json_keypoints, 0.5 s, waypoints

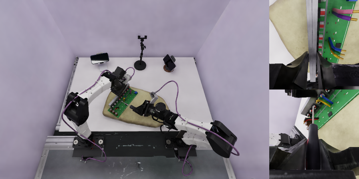R 181 -11 141, 52 80 -29, 32 -50 -81, 26. L 310 113 112, 25 -17 -95, -57 -82 0, 16. Camera -157 3 970, 51 0 -86, 0 -100 0
{"right": {"points": [118.1, -106.7, 175.9, 173.8, 0.9, 159.4, 188.3, -22.2, 122.3]}, "left": {"points": [279.7, 133.7, 226.5, 299.1, 98.3, 112.0, 320.0, 128.1, 112.1]}}

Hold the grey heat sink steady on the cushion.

{"right": {"points": [126.9, -103.4, 175.0, 185.7, -2.4, 146.2, 192.6, -12.8, 130.6]}, "left": {"points": [269.8, 134.2, 209.2, 282.9, 110.5, 91.8, 294.2, 127.0, 91.5]}}
